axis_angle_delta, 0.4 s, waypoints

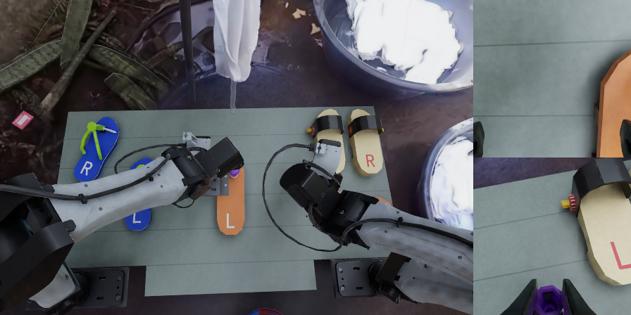R 257 -190 197, 72 -8 -69, -17 -98 -6, 18. L 235 75 162, 25 5 -97, -2 -100 -6, 97. Camera 55 3 883, 31 -3 -95, -3 -100 2

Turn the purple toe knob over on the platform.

right position: 0.1 1.6 1.0; rotation: 0.30 0.89 0.34 20.7; gripper: 0.0
left position: 0.0 0.0 0.0; rotation: -0.11 -0.85 0.51 0.1; gripper: 9.8
